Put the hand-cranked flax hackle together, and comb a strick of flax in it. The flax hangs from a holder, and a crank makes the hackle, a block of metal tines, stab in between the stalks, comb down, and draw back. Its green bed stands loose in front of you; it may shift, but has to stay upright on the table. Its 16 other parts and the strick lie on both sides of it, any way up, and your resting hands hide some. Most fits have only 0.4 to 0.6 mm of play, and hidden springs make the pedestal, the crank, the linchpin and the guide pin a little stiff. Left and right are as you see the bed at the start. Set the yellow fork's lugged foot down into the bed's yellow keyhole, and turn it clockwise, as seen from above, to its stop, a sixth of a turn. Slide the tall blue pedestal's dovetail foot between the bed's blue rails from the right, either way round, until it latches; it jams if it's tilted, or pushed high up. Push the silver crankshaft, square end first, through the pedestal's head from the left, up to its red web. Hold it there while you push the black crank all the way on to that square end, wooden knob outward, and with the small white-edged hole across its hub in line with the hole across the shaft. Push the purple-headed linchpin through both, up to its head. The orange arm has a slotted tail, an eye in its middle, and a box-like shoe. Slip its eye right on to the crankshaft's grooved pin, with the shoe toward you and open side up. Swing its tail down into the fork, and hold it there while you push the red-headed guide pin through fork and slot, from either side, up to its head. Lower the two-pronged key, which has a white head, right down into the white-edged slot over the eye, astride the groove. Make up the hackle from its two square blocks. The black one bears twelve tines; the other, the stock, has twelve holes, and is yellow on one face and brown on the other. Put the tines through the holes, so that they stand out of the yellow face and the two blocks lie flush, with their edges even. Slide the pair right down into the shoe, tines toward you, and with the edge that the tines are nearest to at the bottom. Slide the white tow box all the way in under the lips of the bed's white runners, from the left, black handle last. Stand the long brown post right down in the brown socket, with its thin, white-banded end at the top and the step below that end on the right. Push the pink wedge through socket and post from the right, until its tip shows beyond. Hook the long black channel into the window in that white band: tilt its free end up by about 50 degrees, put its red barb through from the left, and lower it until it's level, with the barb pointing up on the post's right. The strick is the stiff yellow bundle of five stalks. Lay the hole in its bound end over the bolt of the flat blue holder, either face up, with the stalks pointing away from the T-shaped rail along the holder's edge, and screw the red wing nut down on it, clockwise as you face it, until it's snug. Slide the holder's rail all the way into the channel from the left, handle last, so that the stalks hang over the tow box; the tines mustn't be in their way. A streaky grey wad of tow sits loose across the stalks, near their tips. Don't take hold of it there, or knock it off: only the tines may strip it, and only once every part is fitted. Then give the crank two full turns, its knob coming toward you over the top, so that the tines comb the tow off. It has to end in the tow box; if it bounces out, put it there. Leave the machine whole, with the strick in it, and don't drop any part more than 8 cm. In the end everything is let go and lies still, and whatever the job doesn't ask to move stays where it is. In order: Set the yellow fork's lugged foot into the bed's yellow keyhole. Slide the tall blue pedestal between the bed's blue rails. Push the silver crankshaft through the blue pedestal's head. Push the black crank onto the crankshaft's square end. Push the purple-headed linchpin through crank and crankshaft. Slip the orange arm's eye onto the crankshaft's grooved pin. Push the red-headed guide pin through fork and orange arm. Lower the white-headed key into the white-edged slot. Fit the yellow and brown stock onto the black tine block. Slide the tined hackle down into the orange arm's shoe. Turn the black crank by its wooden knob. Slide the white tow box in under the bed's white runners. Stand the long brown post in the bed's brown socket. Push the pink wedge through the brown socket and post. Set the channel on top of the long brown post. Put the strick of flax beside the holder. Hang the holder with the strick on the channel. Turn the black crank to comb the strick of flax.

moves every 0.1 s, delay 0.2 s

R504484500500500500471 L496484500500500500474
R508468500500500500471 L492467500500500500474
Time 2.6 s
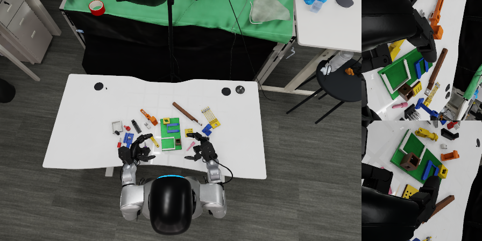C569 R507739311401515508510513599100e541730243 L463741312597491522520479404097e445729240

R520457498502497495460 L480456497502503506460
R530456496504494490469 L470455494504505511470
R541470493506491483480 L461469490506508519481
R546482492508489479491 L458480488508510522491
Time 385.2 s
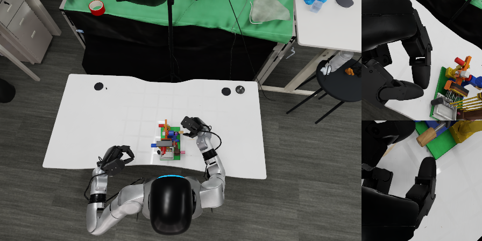C569 R505752334430569480499527596037e540725278 L443732295571571495484509402000e422707230

R500498501501500500505
R500499501500500500505
hold
hold
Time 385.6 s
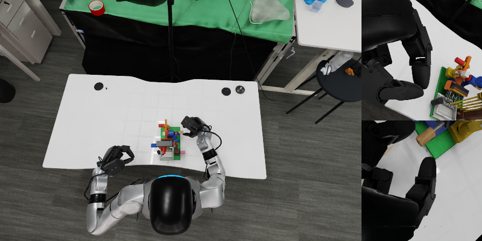C569 R505751335429568481499526597037e540725278 L443732295571571495484509402000e422707230

hold
hold
R511493491503498500500
R521486483506496501500
R516486486506496501500
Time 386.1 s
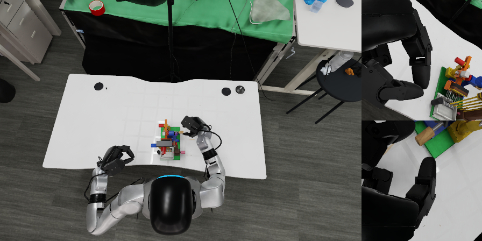C569 R506751334430568481499526597037e541725277 L443732295571571495484509402000e422707230

R513482486507495502500
R519481483508494502500
R523481482508495501500
R521478482509494502500
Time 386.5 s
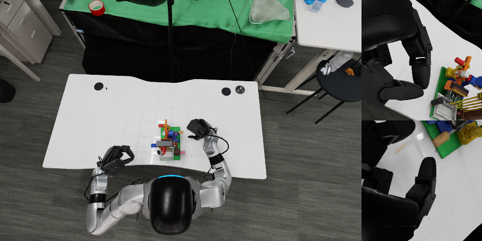C569 R514746328430570482494519598037e548725271 L443732295571571495484509402000e422707230

R523477480510494502500
R523480481509494502500
R523478482510494502500
R524478482509494502500
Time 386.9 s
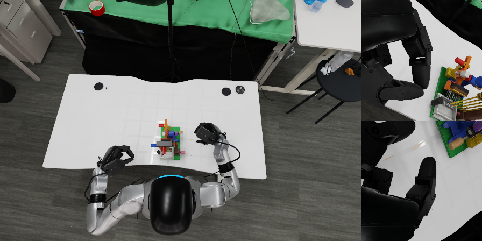C569 R523740321431570484487510599037e555723262 L443732295571571495484509402000e422707230

R523480483508495502500
R520482486508496502500
R517486488507497501500
R515489489505498500500
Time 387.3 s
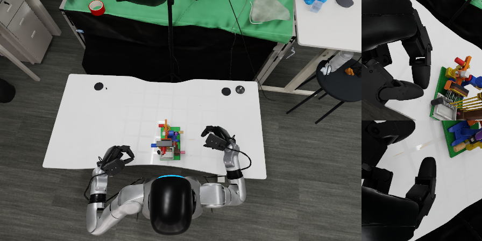C569 R530734316430570485480500598037e559721255 L443732295571571495484509402000e422707230

R512491491504498500500
R509494494
R508495495
R508497494501500500500
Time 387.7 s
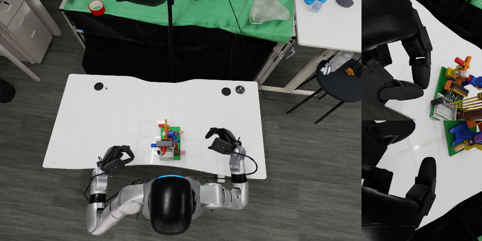C569 R533730313430571487477494597037e560720251 L443732295571571495484509402000e422707230

R509497493501500501500
R509497494501499501500
R509496494501499501500
R508498495
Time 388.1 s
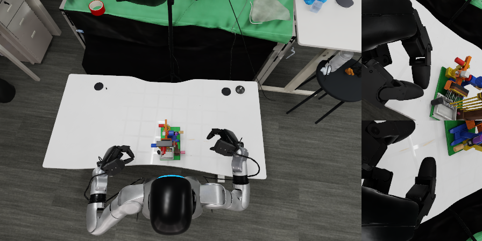C569 R535729311430570488475492597037e560719250 L443732295571571495484509402000e422707230

R506499496
R505500497
R504501498
R504501498
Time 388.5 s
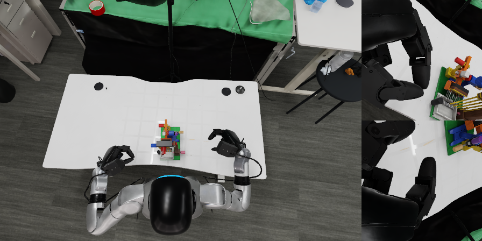C569 R536728311430570488474491596037e561719249 L443732295571571495484509402000e422707230

R504502498
R503501498
R502501498
hold
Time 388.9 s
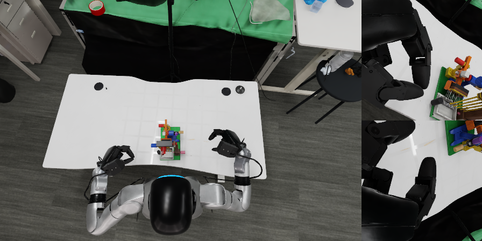C569 R537728310430570488475492596037e561719249 L443732295571571495484509402000e422707230

hold
hold
hold
hold
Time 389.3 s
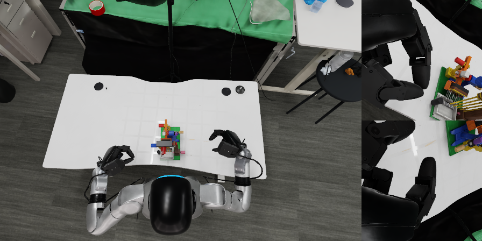C569 R537728310430570488475492596037e561719248 L443732295571571495484509402000e422707230

hold
hold
hold
hold
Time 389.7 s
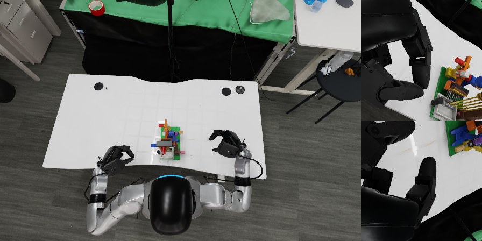C569 R537728310430570488475492596037e561719248 L443732295571571495484509402000e422707230

hold
hold
hold
hold
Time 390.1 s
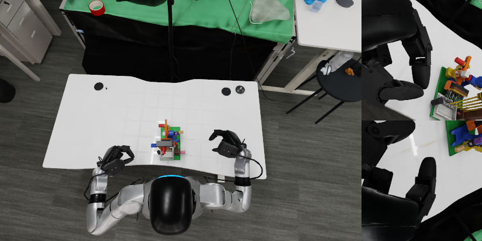C569 R537728310430570488475492596037e561719248 L443732295571571495484509402000e422707230

hold
hold
hold
hold
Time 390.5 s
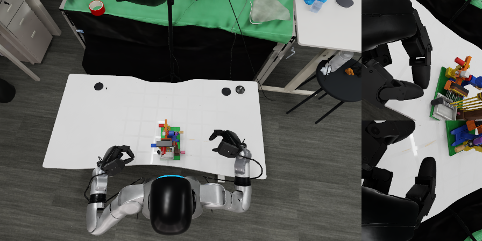C569 R537728310430570488475492596038e561719248 L443732295571571495484509402000e422707230

done
